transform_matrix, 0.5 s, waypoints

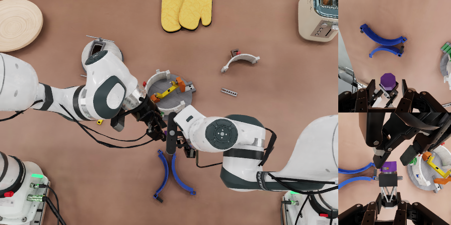R 159 -64 159, 29 20 -94, 96 0 30, 33. L 162 10 182, -28 -50 -82, 92 12 -38, 56. Camera -143 -27 1090, 38 3 -92, 6 -100 0
right matrix: -0.061 0.955 0.290 0.159 0.981 0.003 0.195 -0.064 0.185 0.296 -0.937 0.159; gripper: 0.033
left matrix: -0.289 0.916 -0.277 0.162 0.858 0.120 -0.499 0.010 -0.424 -0.382 -0.821 0.182; gripper: 0.056

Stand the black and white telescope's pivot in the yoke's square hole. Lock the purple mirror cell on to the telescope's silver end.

right matrix: -0.050 0.960 0.277 0.160 0.979 -0.008 0.204 -0.062 0.198 0.281 -0.939 0.159; gripper: 0.000
left matrix: -0.293 0.913 -0.284 0.173 0.858 0.119 -0.500 0.033 -0.423 -0.390 -0.818 0.218
